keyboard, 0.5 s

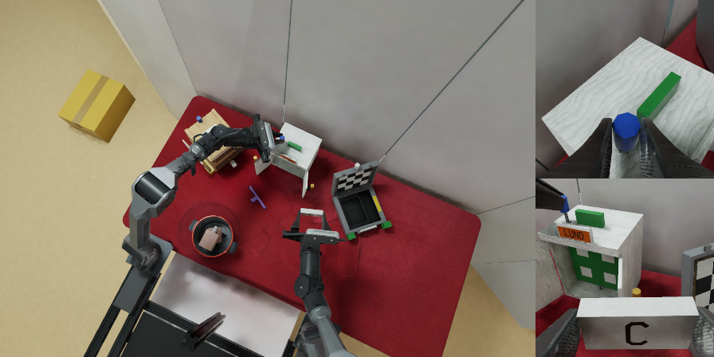R 121 1060 183, 10 32 94, 99 0 -11, 67. L 26 1079 447, 85 50 20, 22 2 -98, 16. Camera 1290, -1 96 27, 100 1 0

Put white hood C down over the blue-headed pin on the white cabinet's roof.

R> x11 L> d1 w1 x15
